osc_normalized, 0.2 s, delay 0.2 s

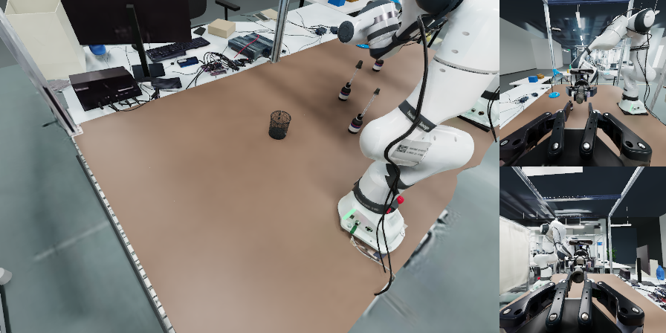R 426 -133 355, -2 98 17, 100 2 0, 27. L 424 -60 366, 2 -98 -18, -100 -2 1, 41. Camera -57 1143 755, 46 -46 -76, -63 -77 8

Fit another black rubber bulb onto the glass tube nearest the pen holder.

[0.000, 0.000, 0.000, 0.000, 0.000, 0.000, 1.00, -0.001, -0.058, -0.013, 0.000, 0.000, 0.000, 0.07]
